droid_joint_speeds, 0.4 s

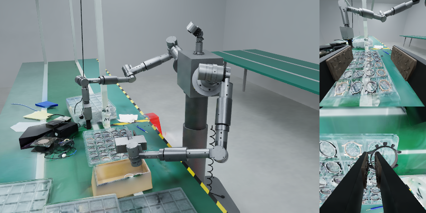R joints 164 -91 -104 -34 36 97 18, 688 -164 76, 0 0 -100, 14 -99 0, 9. L joints 78 79 -74 -83 -130 62 101, 466 193 173, 6 -100 0, -100 -6 0, 66. Torso joints 204. Base. Head -15 52. Camera 554 1594 837, -17 -92 -34, -98 19 0

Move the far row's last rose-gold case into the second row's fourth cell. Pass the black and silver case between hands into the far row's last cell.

[-0.04, -0.10, 0.17, 0.19, -0.22, -0.18, -0.13, 1.00, 0.00, 0.00, 0.00, 0.00, 0.00, 0.00, 0.00, 0.16, 0.000, 0.000, 0.000, -0.004, 0.00, 0.00]
